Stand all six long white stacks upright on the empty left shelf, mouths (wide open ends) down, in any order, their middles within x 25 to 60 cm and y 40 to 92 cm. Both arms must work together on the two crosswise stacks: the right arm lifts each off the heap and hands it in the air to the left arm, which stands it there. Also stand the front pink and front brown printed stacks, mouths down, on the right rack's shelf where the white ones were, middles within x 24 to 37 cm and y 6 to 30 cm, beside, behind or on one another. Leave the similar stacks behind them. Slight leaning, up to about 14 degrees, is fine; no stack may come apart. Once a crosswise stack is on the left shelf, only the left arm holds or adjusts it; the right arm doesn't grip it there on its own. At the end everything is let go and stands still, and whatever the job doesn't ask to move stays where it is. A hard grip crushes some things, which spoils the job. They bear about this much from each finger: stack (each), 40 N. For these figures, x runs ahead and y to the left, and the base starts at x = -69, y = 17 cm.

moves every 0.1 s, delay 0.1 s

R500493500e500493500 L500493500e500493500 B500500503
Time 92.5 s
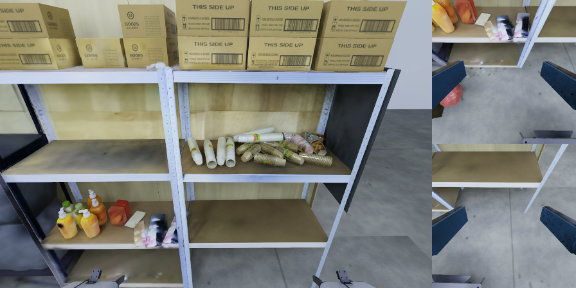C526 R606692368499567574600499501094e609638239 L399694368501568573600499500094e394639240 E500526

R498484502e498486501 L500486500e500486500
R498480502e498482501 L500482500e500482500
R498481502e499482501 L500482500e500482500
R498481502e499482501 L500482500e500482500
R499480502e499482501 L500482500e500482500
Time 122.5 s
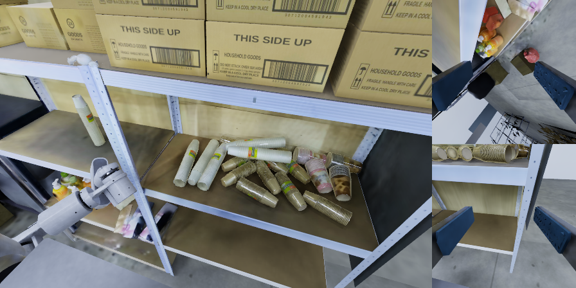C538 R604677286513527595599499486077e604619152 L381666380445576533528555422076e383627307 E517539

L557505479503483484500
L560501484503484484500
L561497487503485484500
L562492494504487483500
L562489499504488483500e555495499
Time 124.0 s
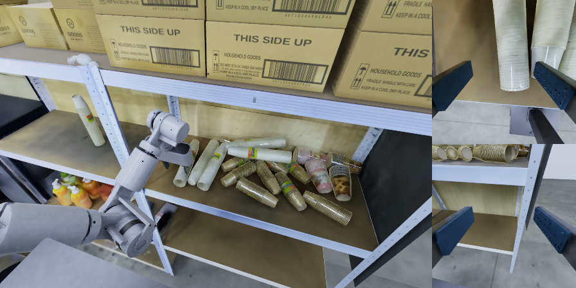C538 R604677286513527595599499486077e604619152 L461652402503594533597505476076e437613323 E517539

L511500530503495495500e489488516
L507501521503496496500e486492513
L502500511
L500500503
L500499500
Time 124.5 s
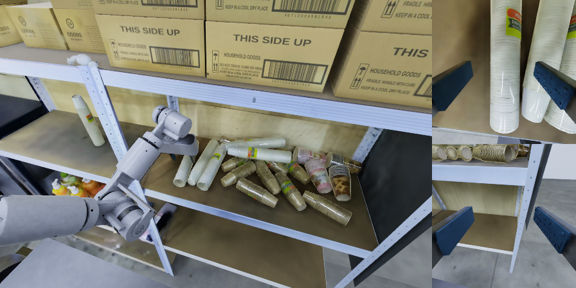C538 R604677286513527595599499486077e604619152 L465652414507592537599499484076e434607330 E517539

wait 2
L501503507497500501495
L503506514495500502495
L504510517495500501489
L504516516495500501489
L502517510497500501490e495482513
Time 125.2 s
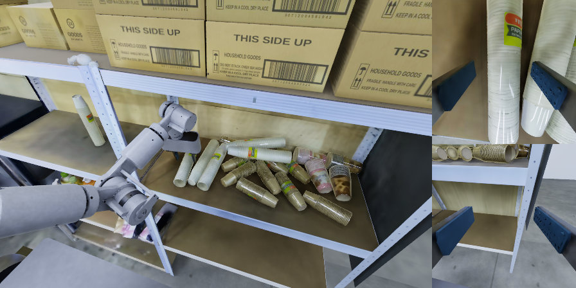C538 R604677286513527595599499486077e604619152 L467657419505595531599500483067e435600335 E517539

L501514505499500500494e493494506
L500513502
L500510501
L500508500
L500506500
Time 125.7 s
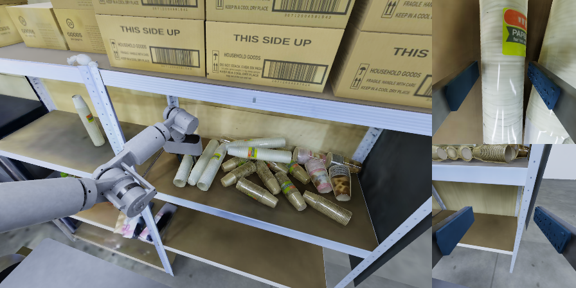C538 R604677286513527595599499486077e604619152 L468663422505595530599500483061e434596338 E517539

L500503500
hold
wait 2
L500500500500500500495
L500500500500500500495
L500499500500500500489
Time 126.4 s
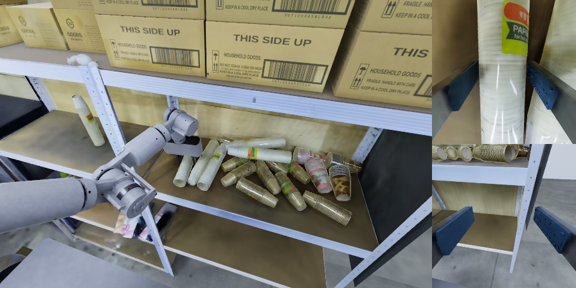C538 R604677286513527595599499486077e604619152 L468664422505595530599500483058e434596337 E517539

L500499500500500500489
L500500500500500500489
L500500500500500500489
L500499500500500500489
L500500500500500500489
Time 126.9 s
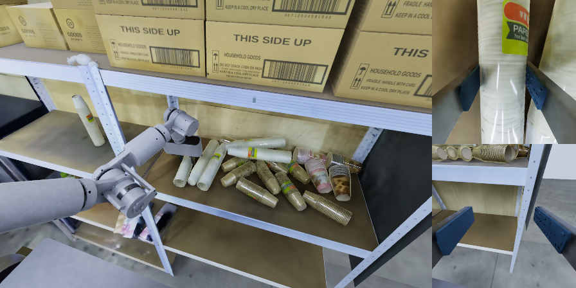C538 R604677286513527595599499486077e604619152 L468664422505595530599500483045e434596337 E517539

L500500500500500500495
L500499500500500500495
L500494500501500500495
L499489500503500500505
L498488502507500499500
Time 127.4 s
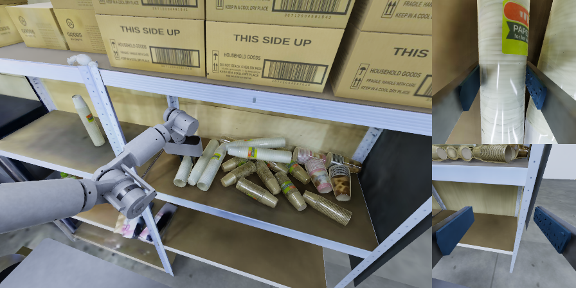C538 R604677286513527595599499486077e604619152 L468663422506595531599499483045e433598336 E517539

L497488503510499498500
L497487502516499496500
L498485502521499495500e476546469
L496485497523498494500e472548461
L496482494526498492500
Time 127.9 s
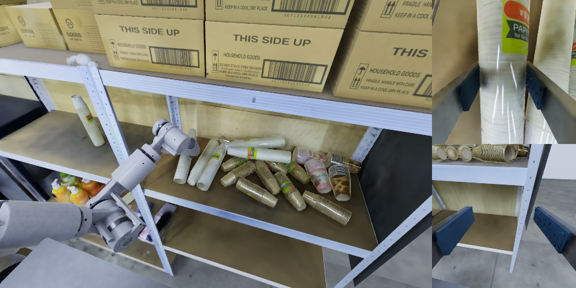C538 R604677286513527595599499486077e604619152 L467654424511582557599497486045e426616324 E517539

L496481488527499491500
L495481483527500491500
L493482478525501492500
L492483475523501492500
L491485473521503493500
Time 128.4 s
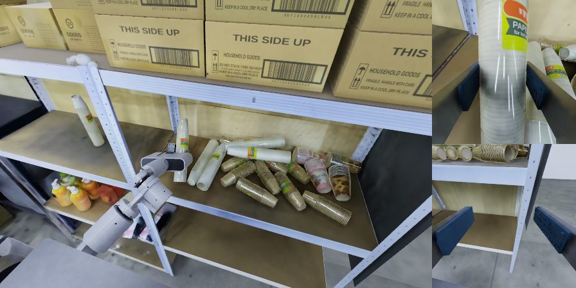C538 R604677286513527595599499486077e604619152 L463643417521542588598487483046e413637294 E517539

L490486471520504494500
L488486469517505495500
L487487468515506496500e494501446
L483487467515506497500
L481488465514507498500
